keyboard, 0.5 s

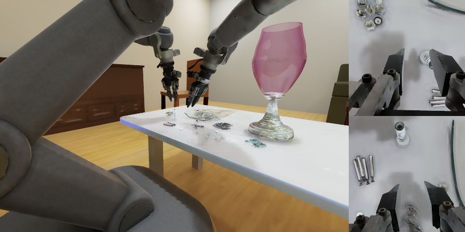R 76 127 755, -33 89 33, 72 1 70, 30. L -6 116 852, 16 97 19, 78 0 -63, 29. Camera 217, 0 23 97, 100 0 0

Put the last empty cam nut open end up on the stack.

R> d6 f3 w7 k8 q16 l11 x1 L> a22 s9 i13 e10 l13 x1
